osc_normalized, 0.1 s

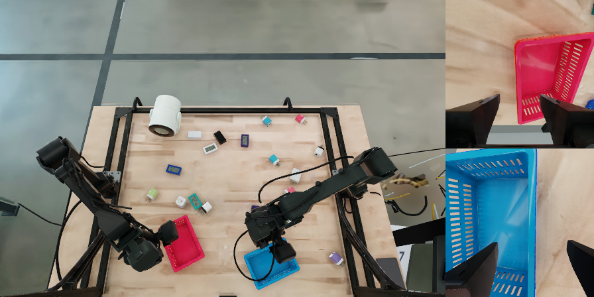R -200 -133 84, -37 11 -92, 87 39 -30, 54. L -211 221 80, -10 -36 -93, 42 -86 29, 52. Camera -292 21 1027, 43 0 -91, 0 -100 0

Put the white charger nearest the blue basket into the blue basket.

[0.000, 0.000, 0.000, 0.000, 0.000, 0.000, -0.36, 0.002, -0.002, -0.006, 0.000, 0.000, 0.000, -0.34]
